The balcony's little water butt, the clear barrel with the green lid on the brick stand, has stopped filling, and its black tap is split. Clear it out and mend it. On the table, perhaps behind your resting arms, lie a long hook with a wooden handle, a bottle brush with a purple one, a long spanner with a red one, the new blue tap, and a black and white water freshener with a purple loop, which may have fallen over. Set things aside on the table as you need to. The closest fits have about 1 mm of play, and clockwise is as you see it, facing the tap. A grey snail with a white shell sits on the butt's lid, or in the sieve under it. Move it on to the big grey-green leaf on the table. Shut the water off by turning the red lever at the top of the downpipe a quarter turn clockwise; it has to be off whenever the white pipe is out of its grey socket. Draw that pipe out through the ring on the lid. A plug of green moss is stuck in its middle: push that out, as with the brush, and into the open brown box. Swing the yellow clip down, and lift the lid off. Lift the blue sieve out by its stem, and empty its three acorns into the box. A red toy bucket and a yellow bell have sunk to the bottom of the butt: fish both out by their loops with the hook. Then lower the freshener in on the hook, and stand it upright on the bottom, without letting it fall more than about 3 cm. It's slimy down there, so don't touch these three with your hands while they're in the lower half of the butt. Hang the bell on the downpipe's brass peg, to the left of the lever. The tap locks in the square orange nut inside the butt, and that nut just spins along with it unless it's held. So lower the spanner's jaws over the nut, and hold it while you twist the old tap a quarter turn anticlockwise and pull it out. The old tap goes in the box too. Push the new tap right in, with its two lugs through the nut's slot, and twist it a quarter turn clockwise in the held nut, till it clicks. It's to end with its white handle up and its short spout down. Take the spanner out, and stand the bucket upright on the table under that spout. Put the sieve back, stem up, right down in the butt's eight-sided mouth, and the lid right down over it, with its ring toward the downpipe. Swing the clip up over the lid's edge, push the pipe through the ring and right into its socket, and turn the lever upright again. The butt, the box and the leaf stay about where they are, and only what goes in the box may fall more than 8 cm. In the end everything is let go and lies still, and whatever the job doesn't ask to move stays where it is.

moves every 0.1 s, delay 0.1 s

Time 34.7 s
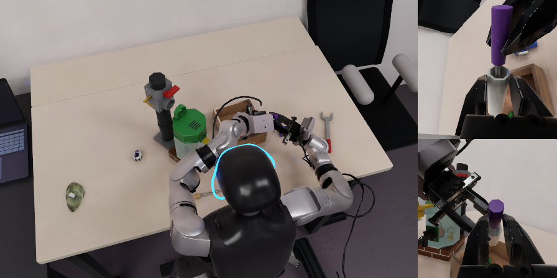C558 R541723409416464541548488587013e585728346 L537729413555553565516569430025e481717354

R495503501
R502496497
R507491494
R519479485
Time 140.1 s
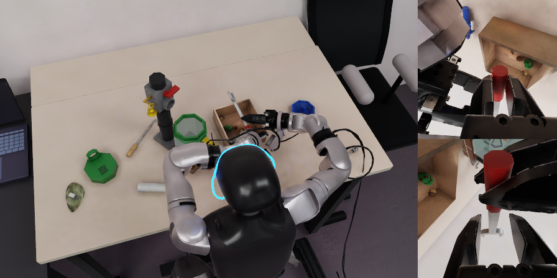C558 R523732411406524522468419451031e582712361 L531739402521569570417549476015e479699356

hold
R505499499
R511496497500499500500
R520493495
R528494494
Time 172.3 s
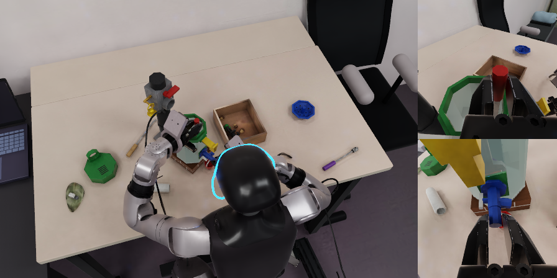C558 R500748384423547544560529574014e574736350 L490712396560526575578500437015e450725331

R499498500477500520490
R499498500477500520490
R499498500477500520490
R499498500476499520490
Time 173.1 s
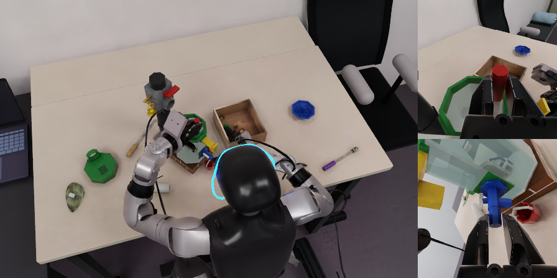C558 R500748384406525523533585541014e575738346 L490712396560526575578500437015e450725331

R500499500477500520490
R500498500477500519490
R500498500477500519490
R500498500480499517490e483509497
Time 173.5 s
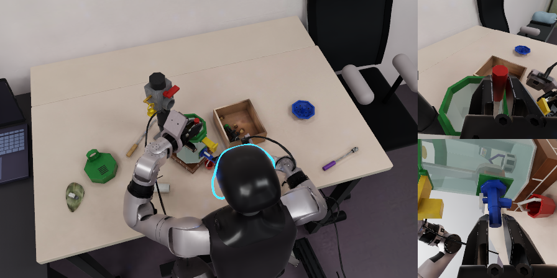C558 R500748384402509519512598515014e571741344 L490712396560526575578500437015e450725331

R500498501483499515490e479511496
R500498501488499510490
R500498500493499506490
R500499500497500503490
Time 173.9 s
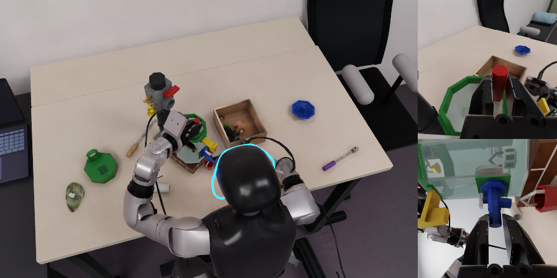C558 R500748384402496518496600496014e566744342 L490712396560526575578500437015e450725331

hold
R500499501501500499490
R500499500503500497490
R500499500504500496490e491504497
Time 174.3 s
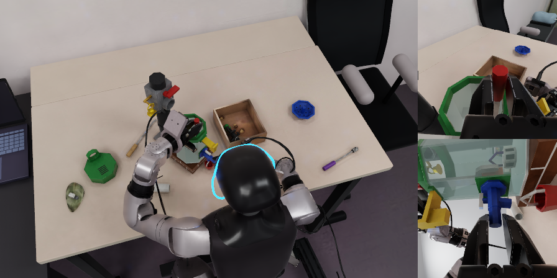C558 R500748384402496518495600495014e565744342 L490712396560526575578500437015e450725331

R500499500505500497490e489505496
R501500500503500498490
hold
hold
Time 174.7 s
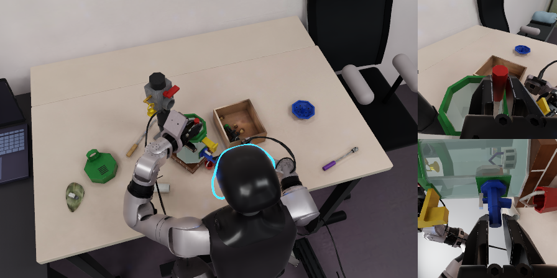C558 R500748384402498518498600499014e562745341 L490712396560526575578500437015e450725331

hold
hold
L500495500
L500490500
L500485500
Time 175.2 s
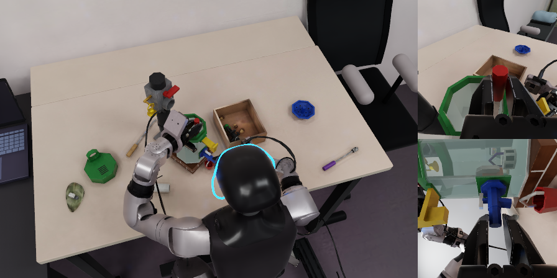C558 R500748384402499518499600500014e562745342 L490712396560527575578501437015e450724331

L499481500
L498479500
Re494502498 L497479501
R500499500500500500516e493502498 L494474504
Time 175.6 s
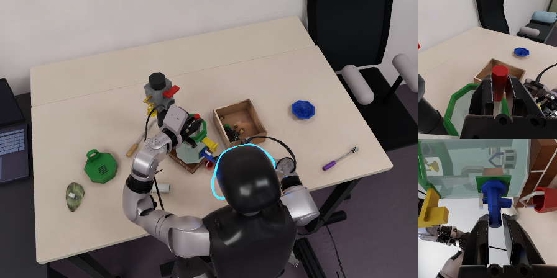C558 R500748384402499518499600500014e562745342 L490706396560527575578501437015e450720335

R500500500500500500516 L491469506
R500500500500500500512 L492461505
L494459504
L496457503
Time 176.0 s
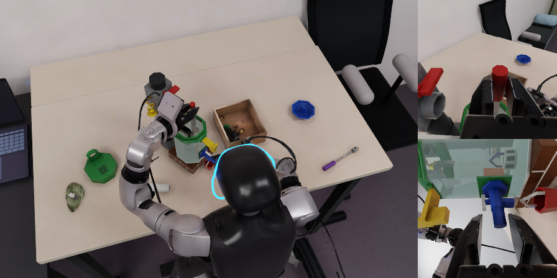C558 R500748384402499518499600500028e561746341 L488694398559526576578502438015e450711338

L496458503
R504500499 L489469500503498507490e495464491
R508500498 L481479497508495516490e489472481
R520500498501501499500 L468502489504494527490
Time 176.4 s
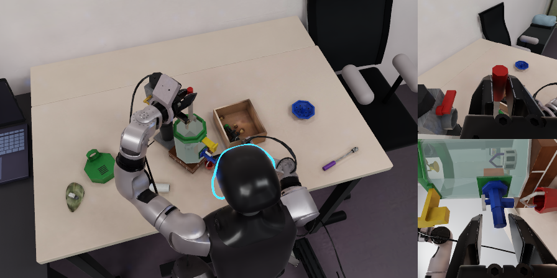C558 R500748384402500518499600500028e562746341 L485680398558528577579507439015e450697338

R530499498503501499500 L463519482498495533490
R540498510511506492500 L457540480486495530490
R545498522518511485500 L462553480478497524490
R553501532521517478500 L464559479473496518490
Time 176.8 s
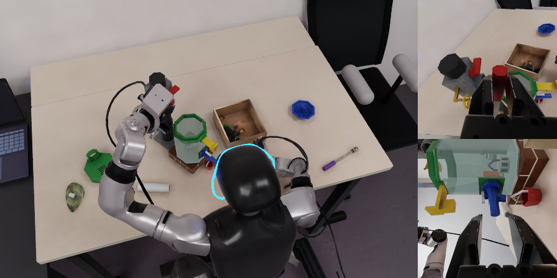C558 R511748385402504522506600507028e568744340 L472687391540551576575530441015e444690326

R559504536520520476500 L463561478472495515490
R563505537517522475500 L464560476472495514490
R565505538516522474500 L464560475473494514490
R565504540515523473500e521485496 L463561473473494515490
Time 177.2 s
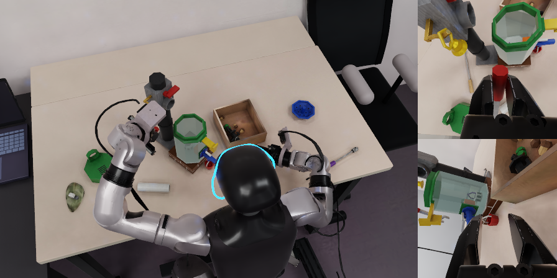C558 R531750397414524545538589524028e576740339 L459709382524580555574521436015e443690320

R565504542515523472500 L463560471473495515490
R561503545514524470500 L462557470473496516490
R560504547514525469500 L462556468473498517490
R559505549514526466500 L461555466473500518490
